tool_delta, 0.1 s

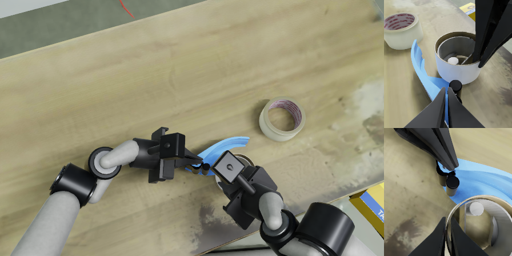R 88 665 106, -47 79 41, 65 0 76, 6. L 33 662 154, 92 40 -1, -3 4 -100, 3. Camera 726, 3 95 32, 100 -4 0

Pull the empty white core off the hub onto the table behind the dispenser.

R503499496500501501494 L489508502499498497499
